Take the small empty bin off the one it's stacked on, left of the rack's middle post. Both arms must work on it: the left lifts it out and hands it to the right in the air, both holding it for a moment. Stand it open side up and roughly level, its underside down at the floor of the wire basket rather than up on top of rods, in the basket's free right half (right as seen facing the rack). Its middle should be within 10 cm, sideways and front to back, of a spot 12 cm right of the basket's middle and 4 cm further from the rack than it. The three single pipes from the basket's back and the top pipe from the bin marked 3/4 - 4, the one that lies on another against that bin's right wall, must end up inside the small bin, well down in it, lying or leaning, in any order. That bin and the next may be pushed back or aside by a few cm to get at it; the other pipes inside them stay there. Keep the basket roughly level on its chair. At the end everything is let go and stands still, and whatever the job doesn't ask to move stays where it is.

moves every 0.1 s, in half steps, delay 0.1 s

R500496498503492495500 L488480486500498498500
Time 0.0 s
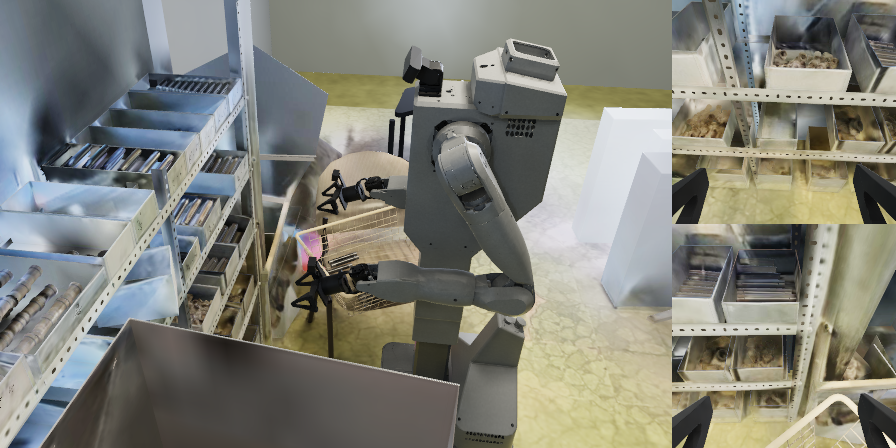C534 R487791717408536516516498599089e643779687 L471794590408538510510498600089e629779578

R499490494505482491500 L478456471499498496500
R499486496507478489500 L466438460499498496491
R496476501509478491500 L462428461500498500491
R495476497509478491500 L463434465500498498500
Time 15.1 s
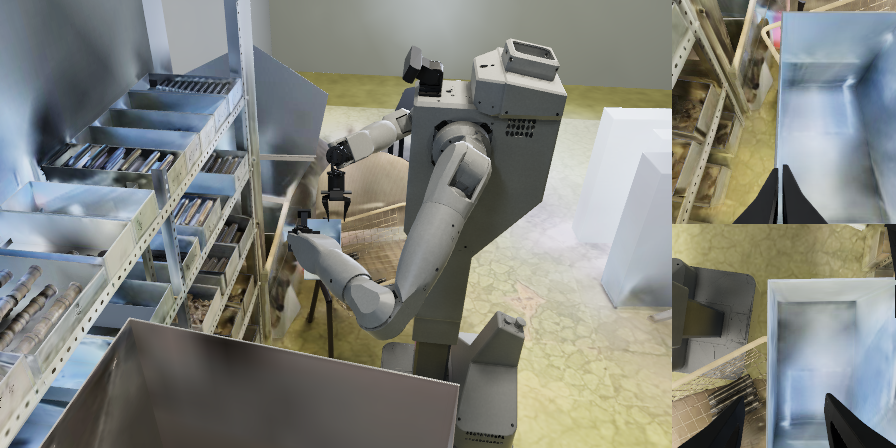C534 R503777663501590457400500499049e566745772 L477789649499564577600500501002e533745514

R496502501 L495488505
R496502501 L497490505
L499492504
L501496504
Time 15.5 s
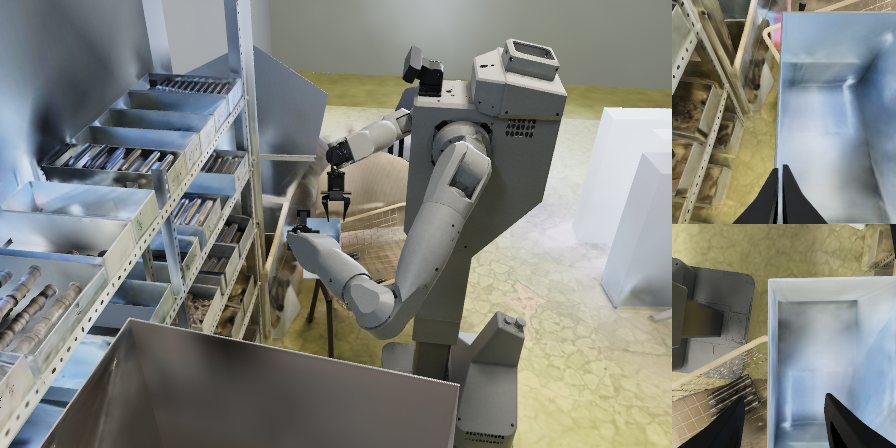C534 R502777663500591458400500499049e566745772 L476788649499563578600500501002e533745514

L501496504
hold
hold
hold
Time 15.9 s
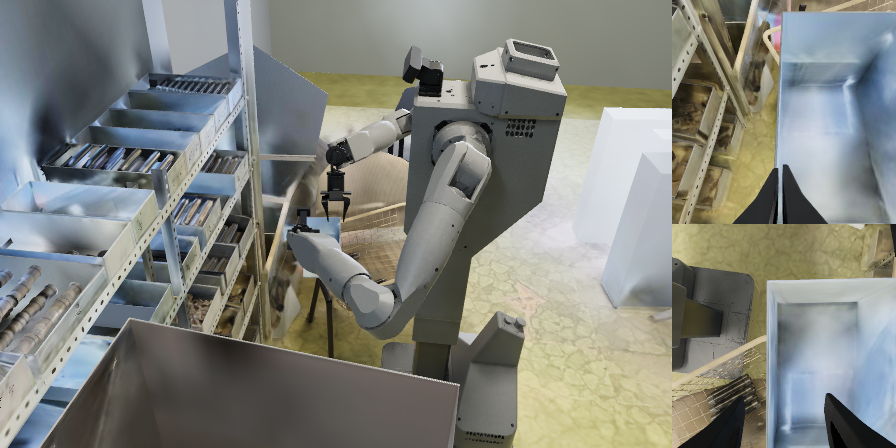C534 R502777663500591458400500499049e567745771 L476788649499563578600500501002e533745514

hold
R506518501
R512536502
R519552504
R523556503
R515536504
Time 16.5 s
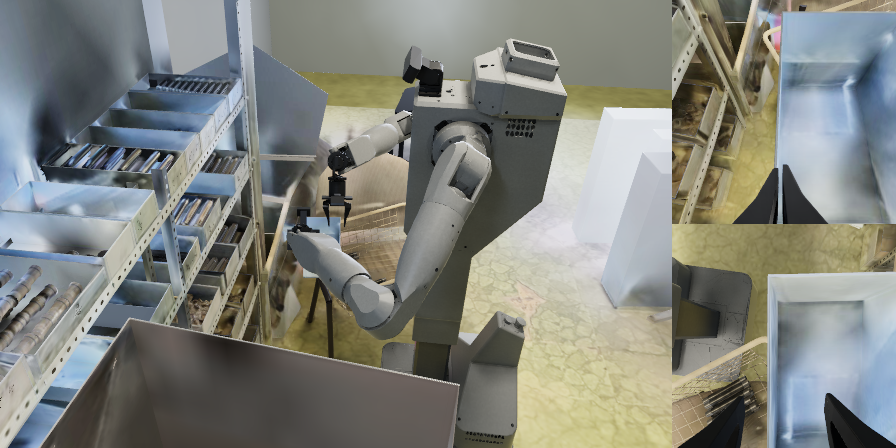C534 R503783663499590457400499500049e569747771 L476788649499563578600500501002e533745514

R511530505
R506530503
R505532503
R506524503
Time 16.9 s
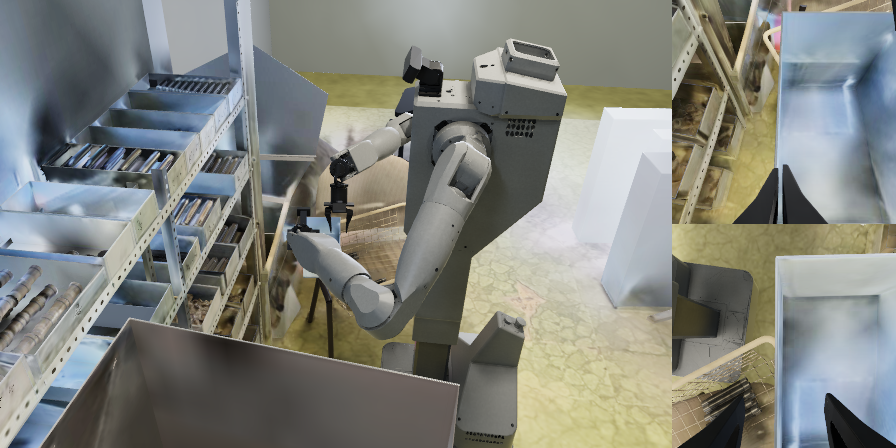C534 R504790663499591458400499500049e572749771 L476788649499563578600500501002e533745514

R508520501
R504518499
R504518501e511514492
R504518501e513514492
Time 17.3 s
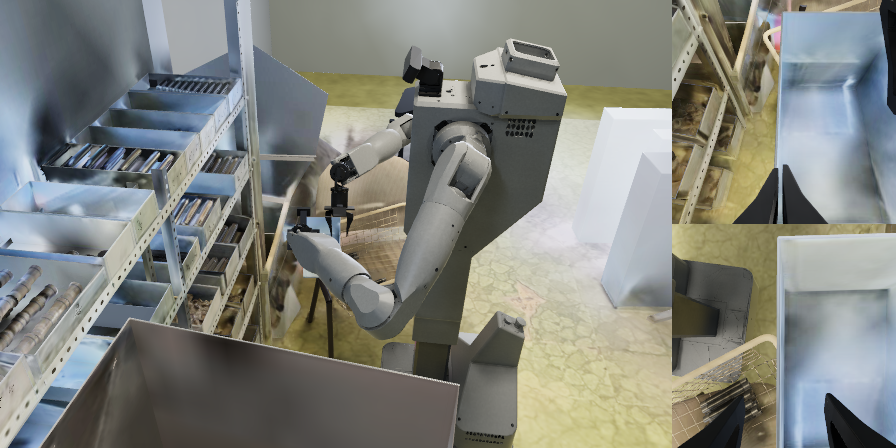C534 R505794664499591458400499500049e574750770 L476788649499563578600500501002e533745514

R510518497
R506516497
R504510497
R502506500500498500460
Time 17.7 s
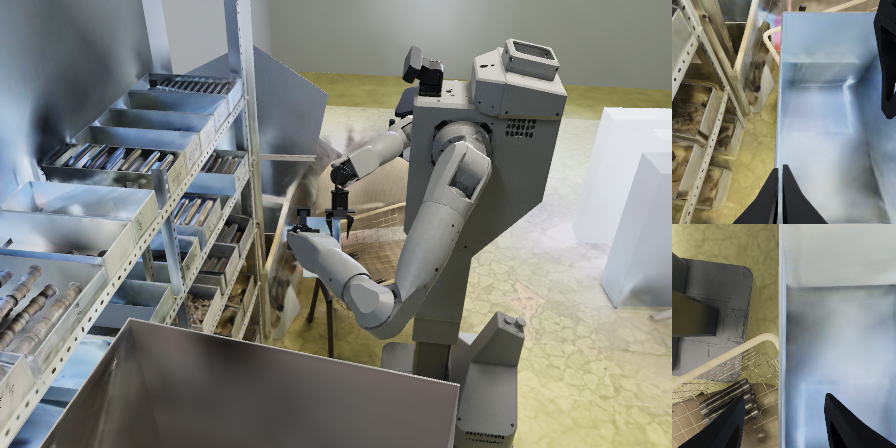C534 R505796664500591458400500500049e575751770 L476788649499563578600500501002e533745514

R504502499500498500460
R504500499500500500466
R502500500500500500487
hold
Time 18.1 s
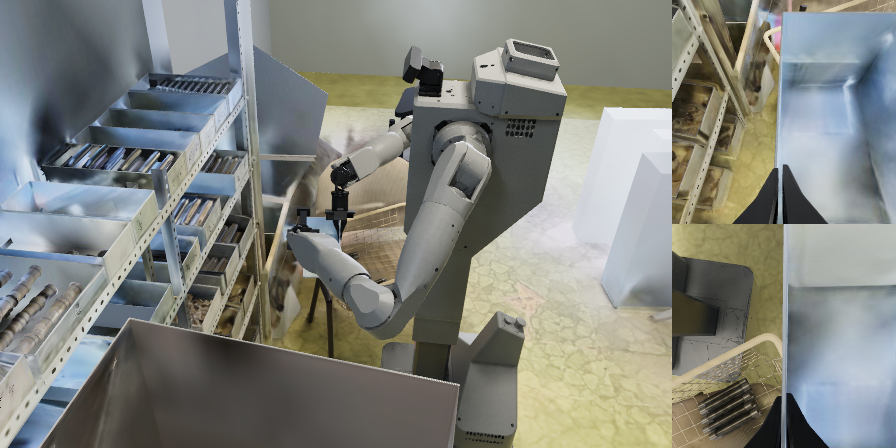C534 R505796664500591458400499499003e575751770 L476788649499563578600501501002e533745514

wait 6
L502500500500500500526
L502500500500500500526
L500504498500500500519
R496494499 L497512494
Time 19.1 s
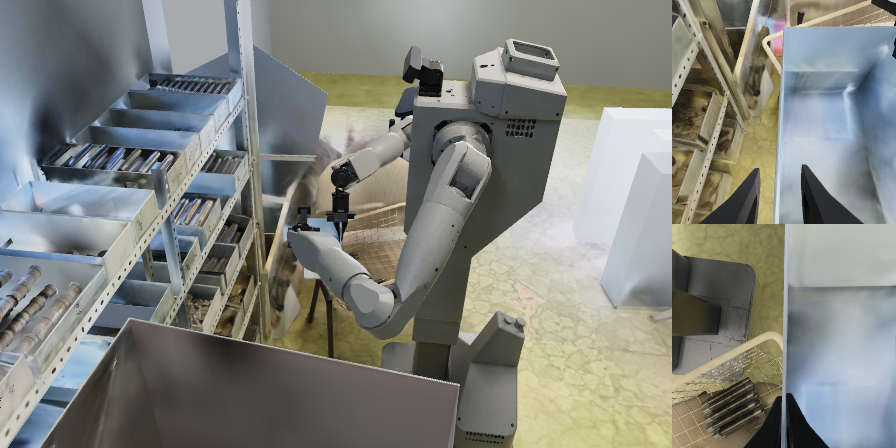C534 R507798664501591459400501500003e576752770 L477786650499561579600501500027e533745514

R496492499 L499510496
R496492499 L501508496
R498496498 L499506496
L500488488
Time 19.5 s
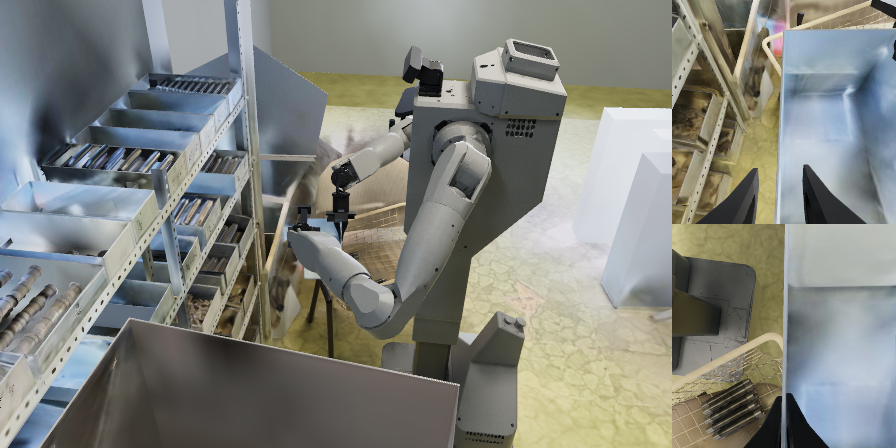C534 R506798664501591458400501500003e576752769 L477786650499561579600501500027e533745514

L499470480
L497456464
L498448456
R515504520500506500497 L497458450
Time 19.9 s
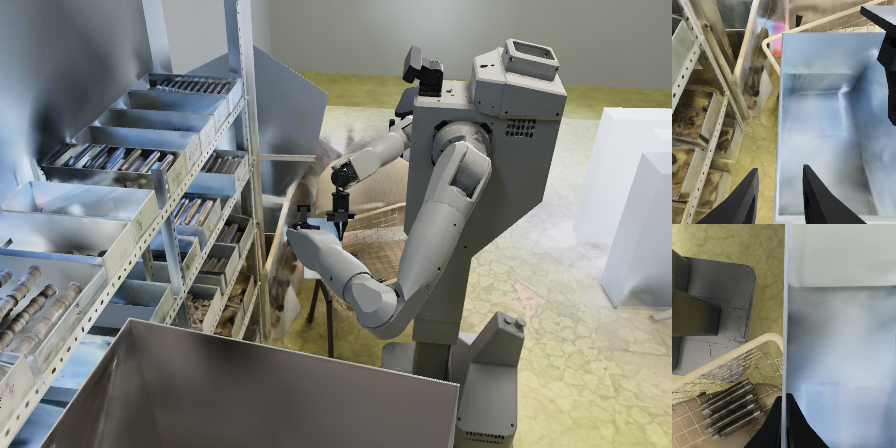C534 R506798664501591458400501500003e578751771 L477779645500561579600500500027e534741510

R532508540500512500497 L497468450
R548516556502516498497 L499476450
R563530560503518494497 L499478450
R562526556501516494497 L497476450498496500500
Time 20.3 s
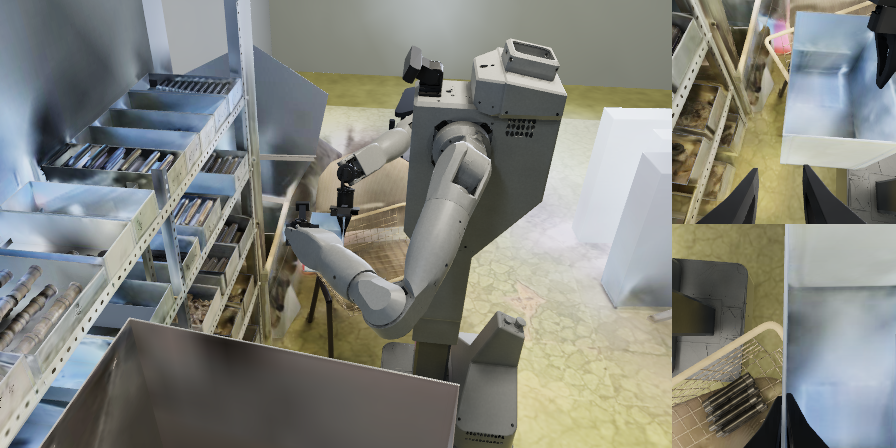C534 R511798672494591458400498510003e587747775 L476773636499562579600500501027e537734503

R558522557501516496497 L495478448498494500500
R558522559501516496497e583458531 L493480450498490498500
R557522559501516496497e581452529 L487484451497486496500e530476472
R563526560499518496497e579438534 L482486458497478496500e529482478
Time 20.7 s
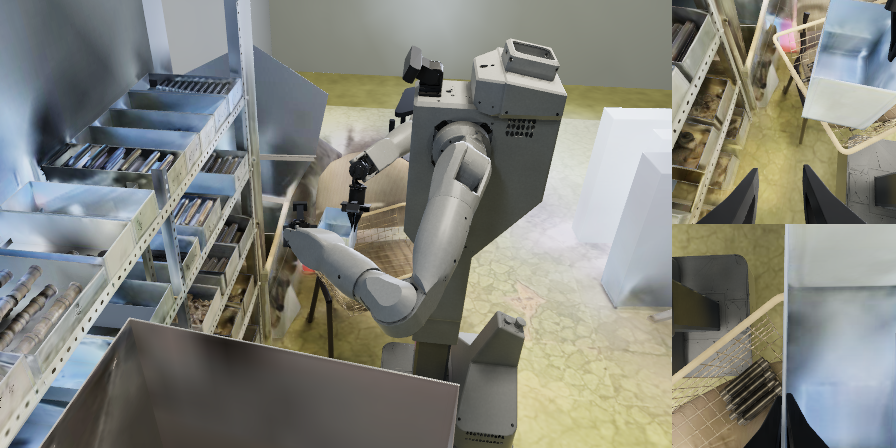C534 R519800683490591460402498521003e600739781 L474768627495562578600500507027e541728497

R571526561499520496497e576422538 L481494464497474494500
R574526569501520496497e570406543 L487500467497474490500
R575528575501520494497e561390544 L481494466497474492500
R577528576501522496497e549376546 L477488465497472494500
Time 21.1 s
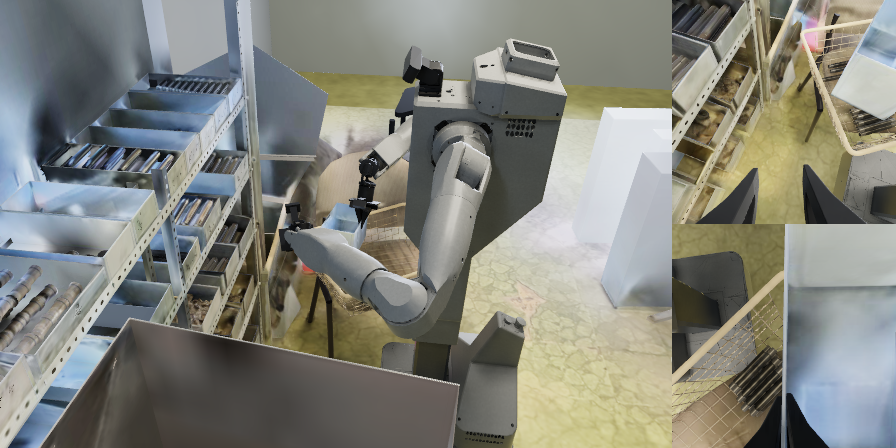C534 R526803691485590460405498531003e610728787 L469765620482563575596496526027e545725494

R578530580501524496497e533362548 L477490467495472495500
R580534584501524496497e514350546 L479494467495474493500
R583538588501526494497e496340545 L480492468497474492500
R583542592501528496497e477336541 L473490467497472494500
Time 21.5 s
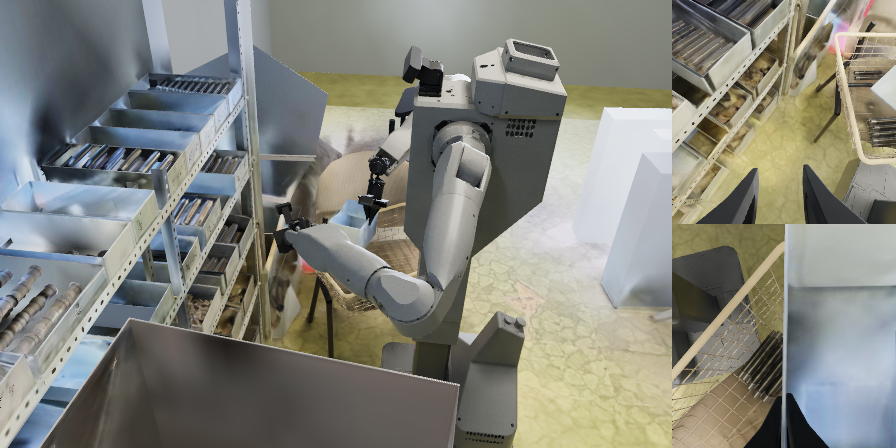C534 R533805701481590461408498540003e614713792 L463763614470565569589493545027e547722492

R581546594503530495497e460340536 L471490468497472494500
R574546601503532495497e457354528 L468490470497474494500
R557546609506532499497e456376520 L466488472497474494500
R562554602506530497497e461404513 L462488475499474496500
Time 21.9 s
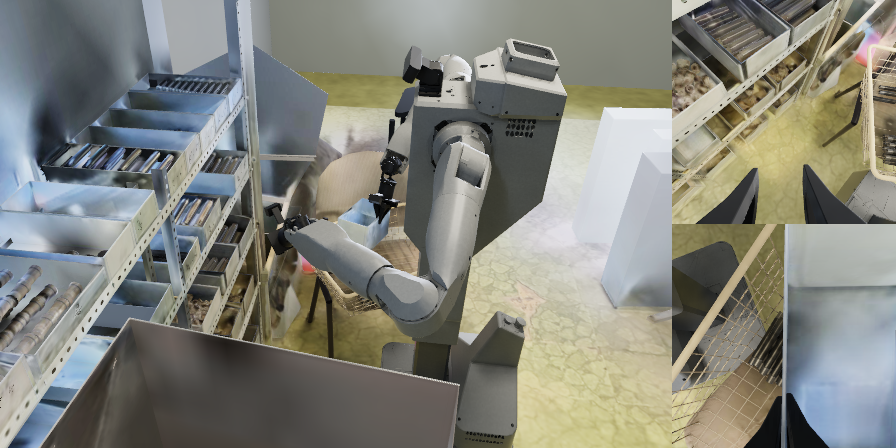C534 R541810709477589462414499551003e611697796 L457760608460568562579491560027e548721491

R574562595505530493497e471430508 L461486477499476496500
R570562583503526492497e482458504 L461490479499476496500e484496504
R554554567503520494497 L457488480500478498500e482494504
R534548554502518498497 L451476480500480500500
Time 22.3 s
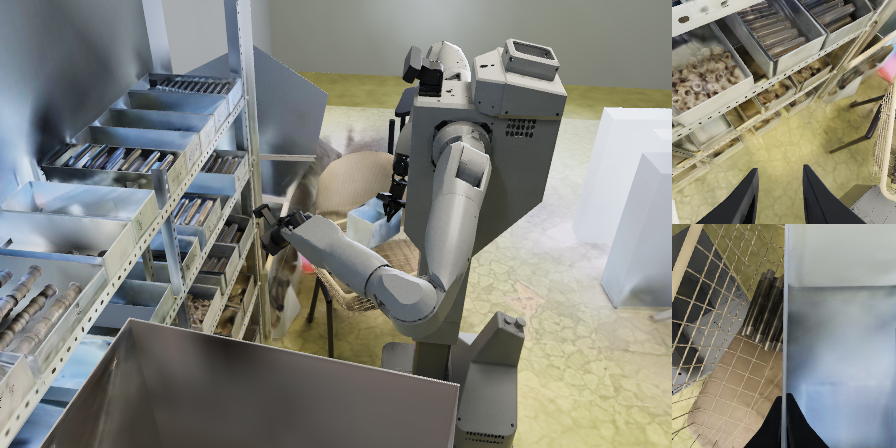C534 R553821727473591469426501567003e607686797 L450759604454570554566487574027e546722492

R525548551500518502497 L442468478499478504500
R533554552500520498497 L449478483500478500500
R535556552502520498497 L458488490502482498500e475502511
R537556551502520498497 L456484490502482500500e473496512
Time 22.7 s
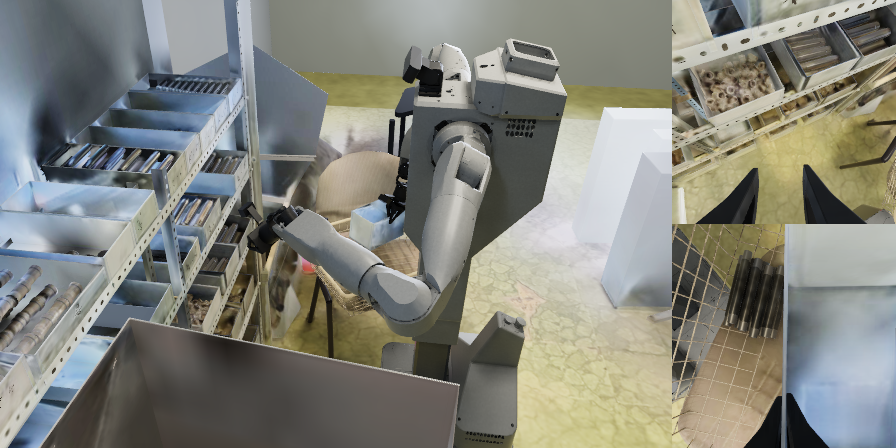C534 R555828735467590472434499575003e609687797 L440755599445570546555489583027e543723494

R537556547502520498497 L447472483500480502500
R533556546502518498497 L441466482501480504500
R531560546500518498497 L448476489500482502500
R530564540500516498497 L455486492502484500500e470502516
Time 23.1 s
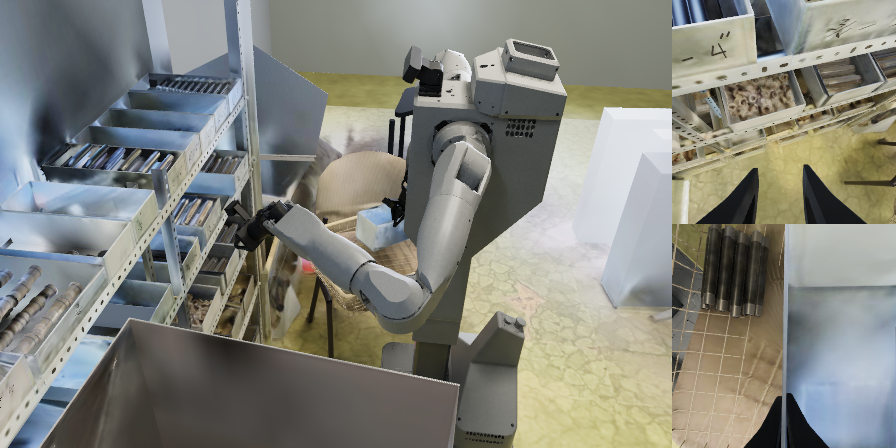C534 R560838744464590477444499583003e614693796 L431751595439570538543489590027e538724497

R529568534500514498497 L455484492502484500500e470494514
R526572527500512498497 L447474485500482502500
R523574519500508498497 L443466482501482504500
R515548508 L465480495503490504500
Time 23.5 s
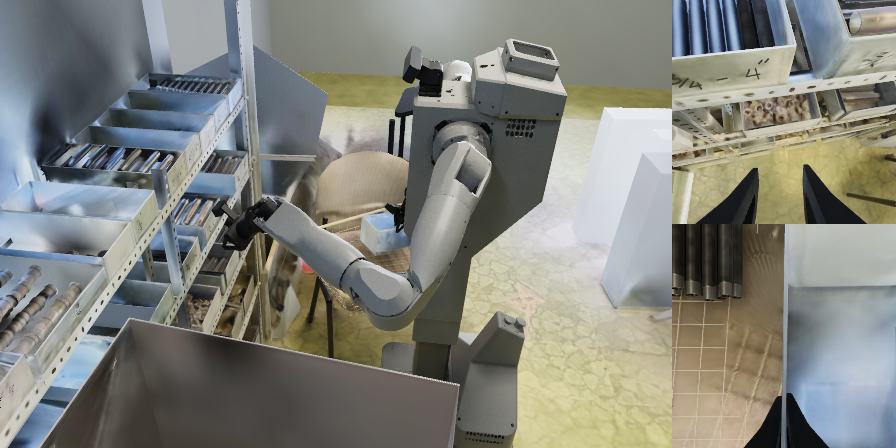C534 R565853751463591480452500588003e621704793 L420748592435570529530489595027e533724500

R508540503 L476490499502492502500
R503540506502500500497 L473492494500490500500e479486507
R500546514 L473490496500490500500e476482505
R507534505 L475480493500492502500
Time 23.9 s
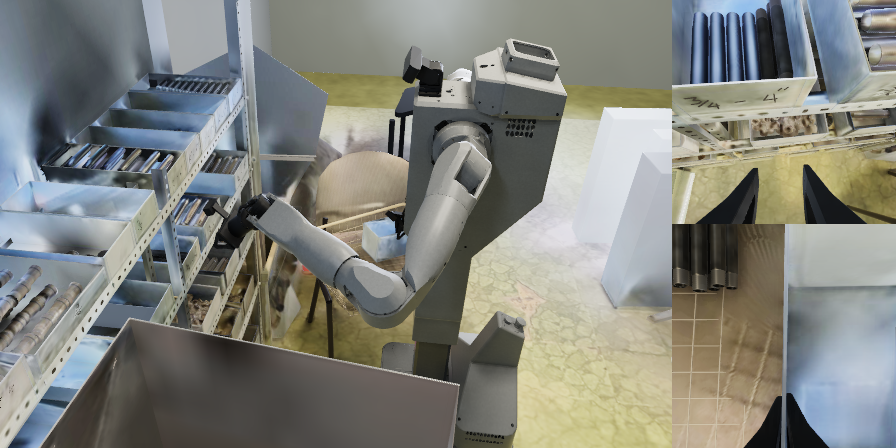C534 R565859751463591480453499588003e625712790 L417748592434570527526488596027e530725502

R508526499 L477474491501492504500
R508524499 L483488492500494502500
R505524507 L488498500e488484500
R507522509 L488498500500496500500e488480500
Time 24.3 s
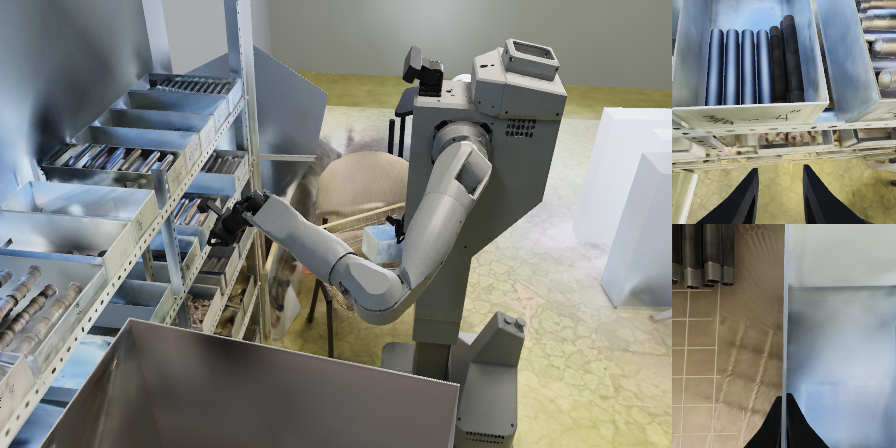C534 R565864750462590480453500588003e627717788 L413746590432570523522488597027e527723503

R509520505 L485486494
R508520501 L482476488501494504500
R506520501 L485486490500494502500
R508516501 L491496495
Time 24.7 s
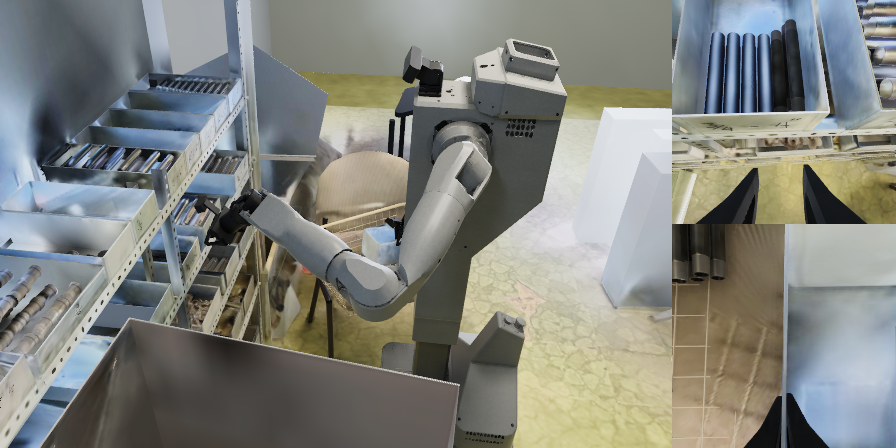C534 R565867751462591480453500588003e628720786 L411744590431569522519488597027e525721503

R509510505 L495498497e495486497
R509506505 Le495486497
R508504503 L498492498
R508504503 L495488495
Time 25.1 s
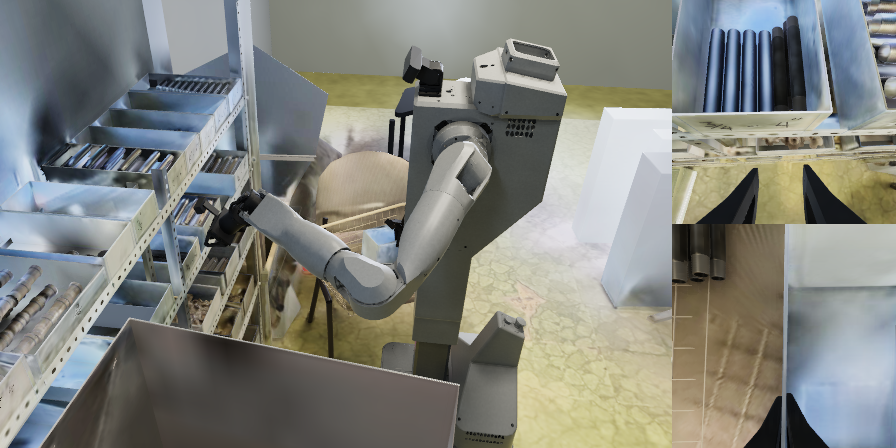C534 R565868751462591480453500588003e629721786 L411745591432570522519488597027e525720504

R508504503 L497494496
R508504503
R506504503
R505504503
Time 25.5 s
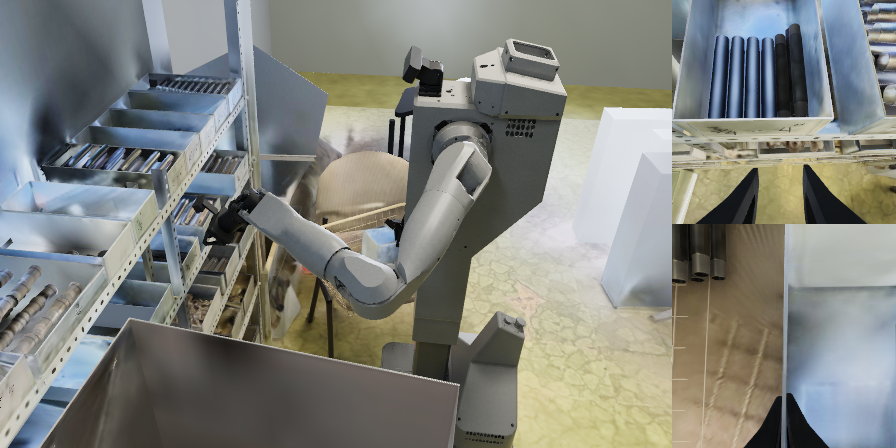C534 R565868751462591480453500588003e629721786 L410744590431569522519488598027e525720503

R505502503
R503502504
R503502504
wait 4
R500500500500502500524 L486500504505498503495
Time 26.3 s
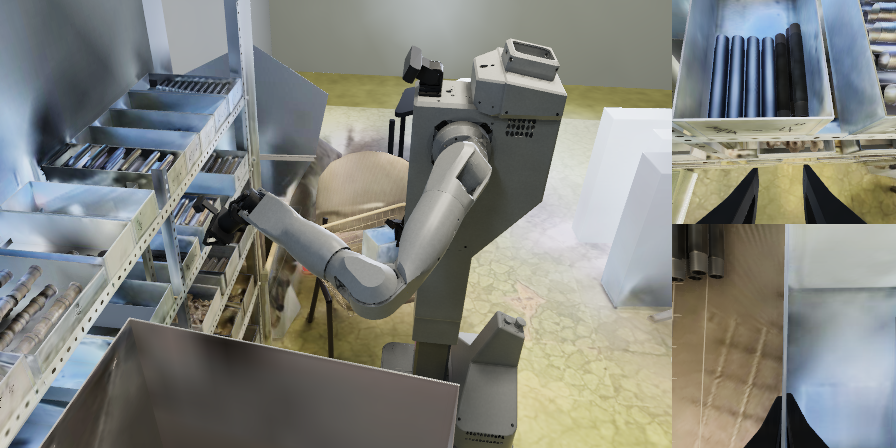C534 R565868751462591480453499588003e629722786 L410744590431569522518488598027e525720503

R500500498500502500524 L471502510509498507495
R501500496498500498518 L461508511511496507490
R501498494 L458510520513498506493
L459510522513498508491
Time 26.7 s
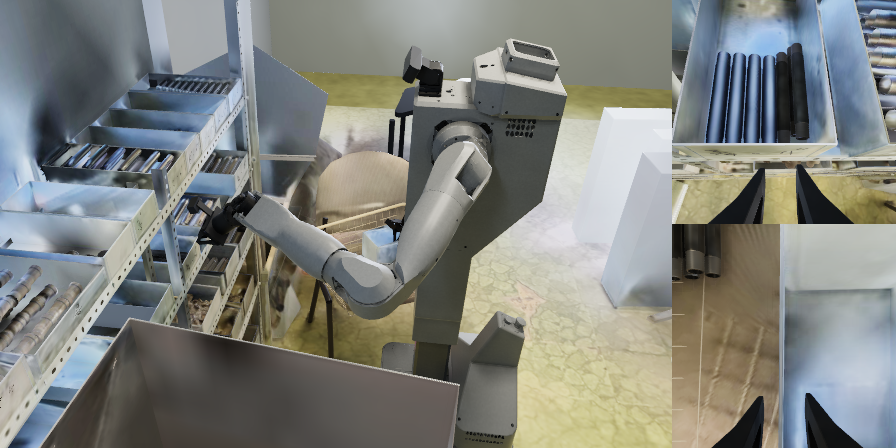C534 R565868752462591481453499588025e629722786 L404744591428565524517483597017e523721505

L458512518513498508495
R498472500 L460516516511498505495
R496444503 L458516516507500505500
R486426504 L458514516
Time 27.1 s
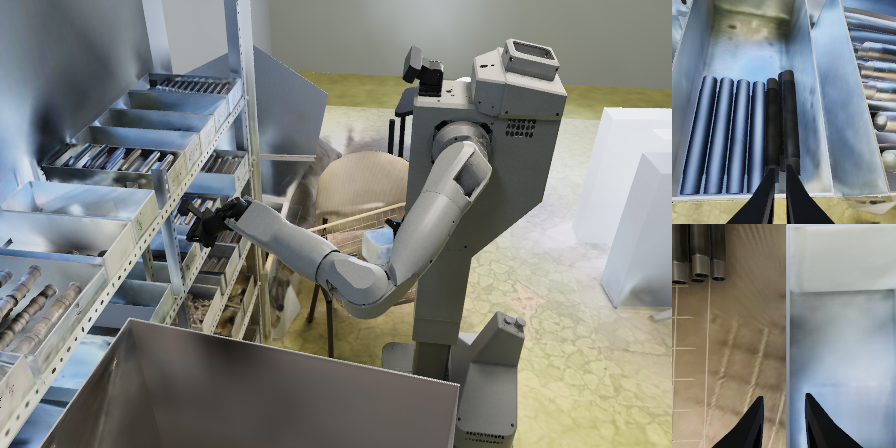C534 R565866750463591480454500589025e628719787 L395745593424559528517476596005e520725509

R473428510 L460512516
R478454505 L473506512500500502500
R467480496502500498500 L471504512498502502496
R450496491 L463508511494504501500
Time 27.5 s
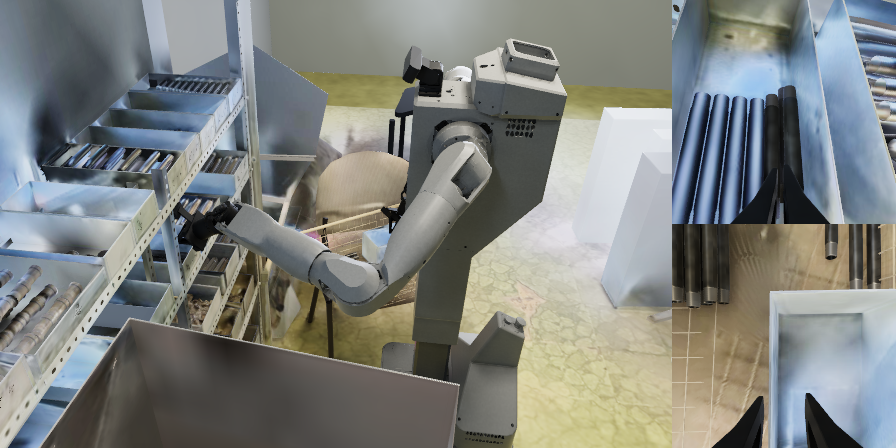C534 R559854752463591481453499588025e622710791 L388748596423557529518476595000e516727515

R437498482501500496500 L455510508492502501500
R419494483 L455510512492504501500e469512541
R415494485500500500500 L458514516494506497500
R423498484500500500500 L460520520493504493500
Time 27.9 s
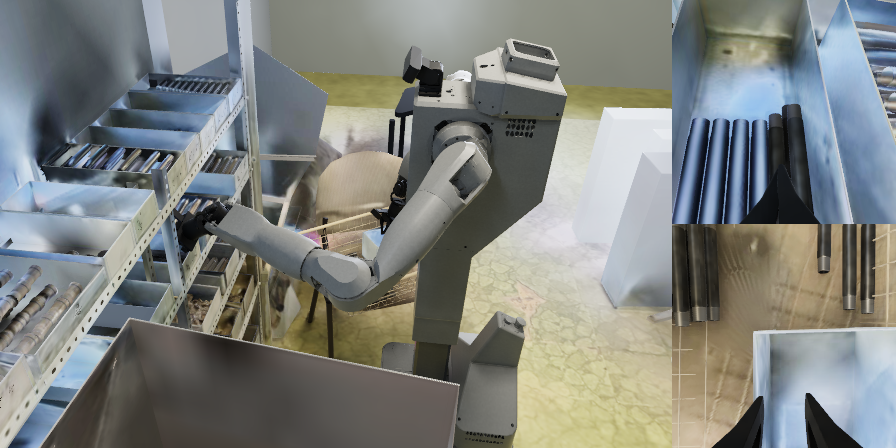C534 R549854750466593482454500589025e622715790 L380750596423558527520482596000e511728520

R425500486502502498505 L472520520498504486500
R425500486502502498505 L485518524504504483500
R421496485 L495522523507502479500
R419496487502500500500 L501526520509502477500
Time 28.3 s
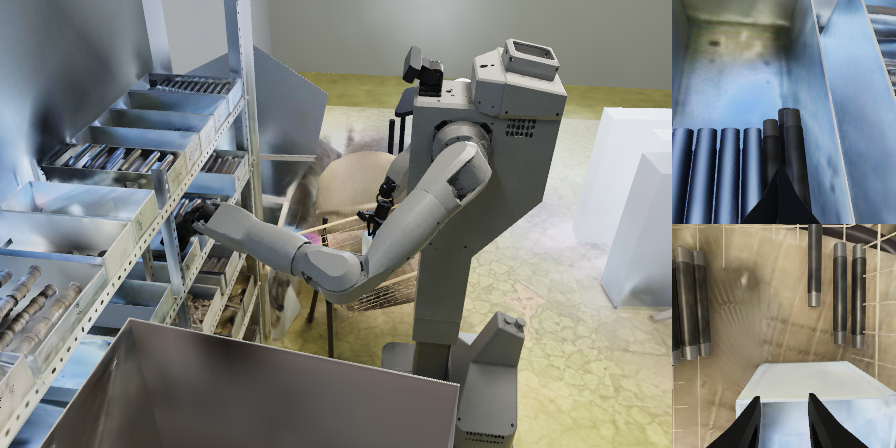C534 R535854746469594484454500589029e621726786 L376755599431567529520479596000e506728527

R421500487e486560474 L503526520509502477500
R421500485502500500500e484562470 L503524520507502479500e478482517
R427510484 L500518518506502483500e479476511
R429518483500500498500 L498504512504502487500
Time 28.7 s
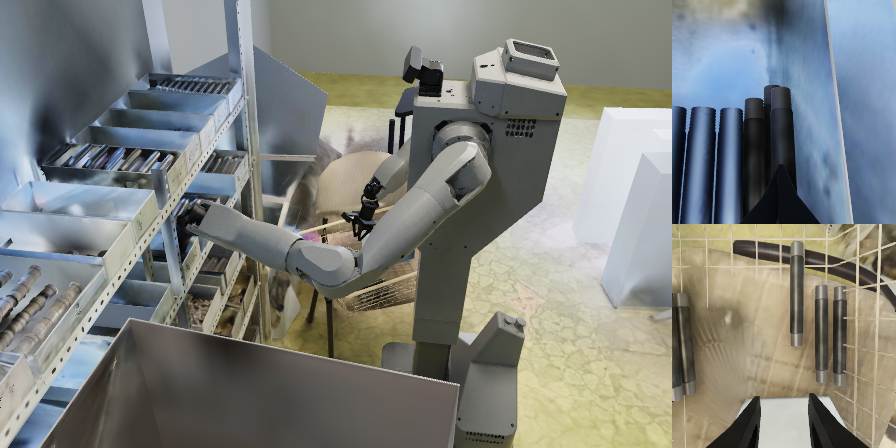C534 R520855745470594485454499589029e617737781 L377762603443575534517471594000e503727531

R434530489 L492492503503500495500
R434534489500502500500 L497496505
R446546491 L501502504e495478493
R458556490500500500500 L503504506e493474491
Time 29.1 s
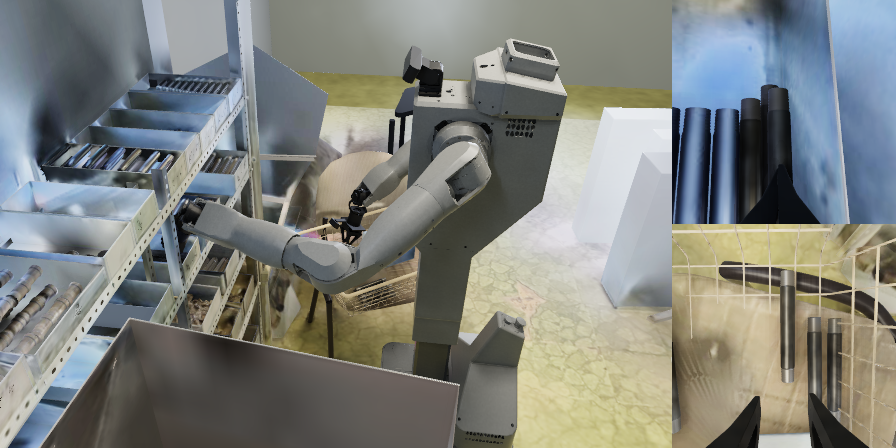C534 R510862743472595486455499589029e611747775 L376762604445576534517470594000e501725532

R475536491 L498492500
R483530494 L493486495
R490534497
R487538508 L506514501e495476491
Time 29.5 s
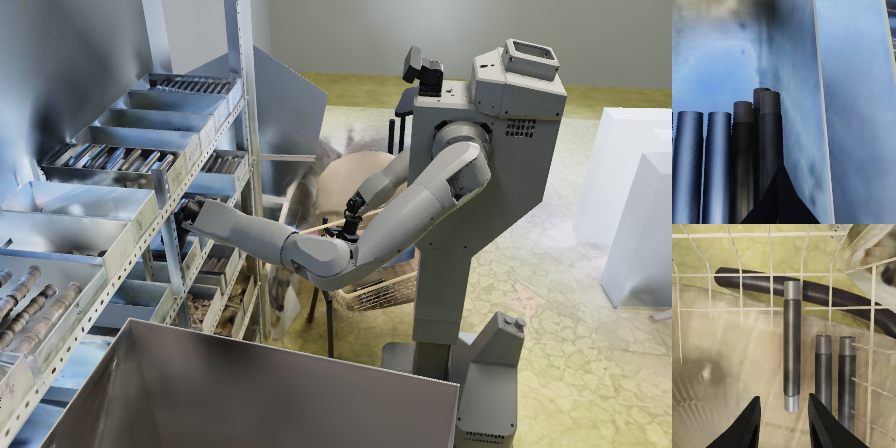C534 R507871742472595486455500589029e607754770 L376759604444575535517469594000e500722531

R490524499 L504508501e495474491
R495520493 L497494496
R495518497 L494484497
R496518501
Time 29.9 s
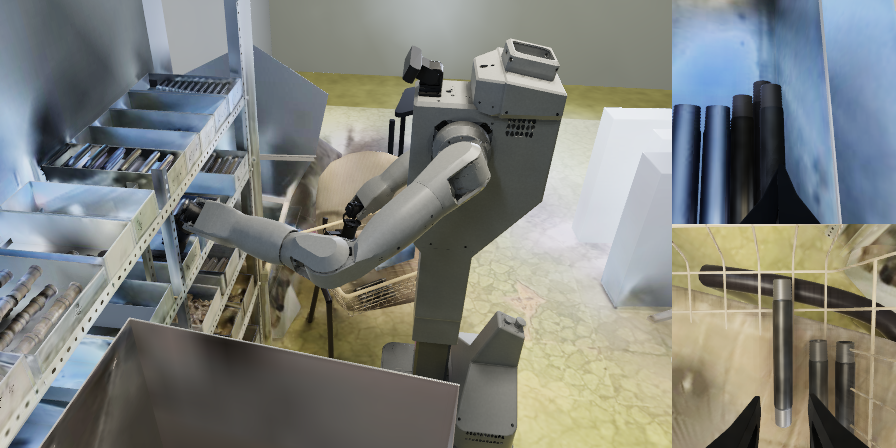C534 R506875742472595486455500589029e606756768 L376760604444575535517469594000e500720530

R498516500 L504512501
R498514498 L504510501e495478493
R498514498 Le493474493
R498514498 L495488497
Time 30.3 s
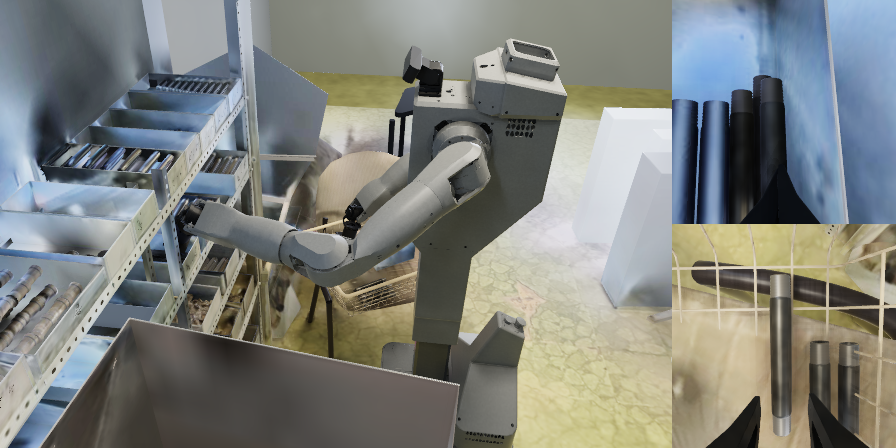C534 R507878743472595486455499589029e605758766 L377763604446576535517470594000e499718529

R498510498 L494486499
R496504499
R496500499 L502506502
R496500499 L502506502
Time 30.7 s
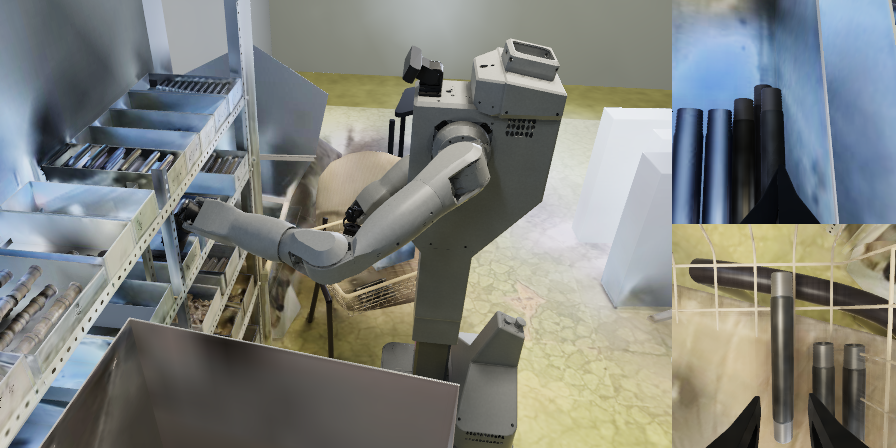C534 R506880743472595486455500589029e604759765 L376761604445576535517470594000e499717529

hold
hold
hold
hold
